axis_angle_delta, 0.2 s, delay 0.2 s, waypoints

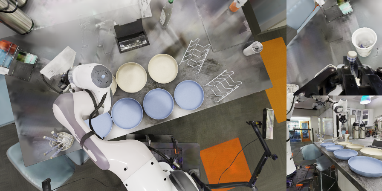R 594 536 315, 15 68 -72, 82 -50 -30, 15. Camera 450 206 988, 10 -6 -99, 2 -100 6

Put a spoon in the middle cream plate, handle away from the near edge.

position: 5.0 -13.6 -4.7; rotation: -0.29 0.16 -0.94 20.5; gripper: 0.0
